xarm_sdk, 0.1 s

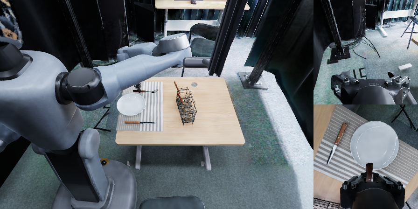R 429 -269 151, 12 -14 -98, 84 55 2, 18. L 415 228 87, 79 -9 -61, -14 -99 -3, 103. Camera -376 -466 1019, 63 6 -77, 10 -99 0
right.set_servo_cartesian([429.3, -268.9, 151.3, 178.7, 10.3, 122.8])
right.set_gripper_position(145)
left.set_servo_cartesian([415.4, 227.6, 87.0, -177.1, -52.5, -10.4])
left.set_gripper_position(850)

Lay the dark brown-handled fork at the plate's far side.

right.set_servo_cartesian([453.5, -253.1, 131.0, 179.9, 14.0, 123.1])
right.set_gripper_position(0)
